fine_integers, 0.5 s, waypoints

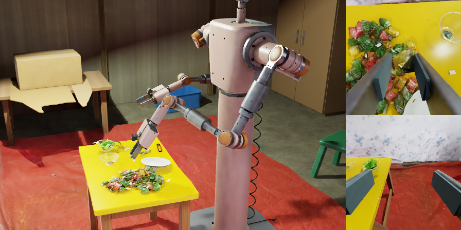R 373 -417 178, 94 -1 -34, -1 -100 -1, 78. L 544 69 104, 53 -10 -84, -14 -99 3, 27. Camera 938 1682 893, -32 -88 -34, -94 34 0
37260,-41681,17753,25689,-230,18022,7800,54395,6947,10437,29411,-1893,8612,2727

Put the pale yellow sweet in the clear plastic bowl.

37252,-41970,17643,25684,-230,18027,7800,59103,-3595,8474,25660,-8724,10304,2450
